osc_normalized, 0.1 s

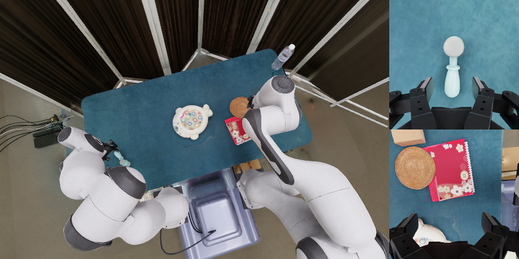R 324 -250 312, -1 0 -100, -100 -1 1, 85. L 315 503 111, -20 -15 -97, -60 80 0, 52. Camera 130 66 1164, 21 -4 -98, -21 -98 0

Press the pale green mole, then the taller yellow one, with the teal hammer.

[0.000, 0.000, 0.000, 0.000, 0.000, 0.000, -1.00, 0.000, 0.000, -0.008, 0.005, -0.002, -0.007, -0.24]
